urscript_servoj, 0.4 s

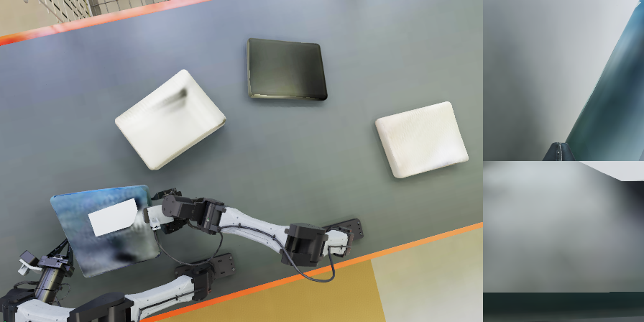R joints 61 131 98 -12 -18 -19, 238 322 85, 5 75 -66, 100 -4 3, 79. L joints 78 139 112 -83 54 21, 216 602 86, 75 -35 -55, 52 -19 83, 0. Camera 338 123 1106, -1 -9 -100, -24 -97 9
servoj([1.0733, 2.2816, 1.7132, -0.2009, -0.3207, -0.3361]) # right
rq_move(51) # right
servoj([1.3648, 2.4207, 1.9612, -1.4471, 0.9430, 0.3616]) # left
rq_move(255) # left

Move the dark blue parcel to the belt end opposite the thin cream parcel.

servoj([1.1129, 2.3491, 1.6371, -0.0112, -0.3541, -0.3015]) # right
rq_move(49) # right
servoj([1.3516, 2.5644, 1.9267, -1.4107, 0.8918, 0.4640]) # left
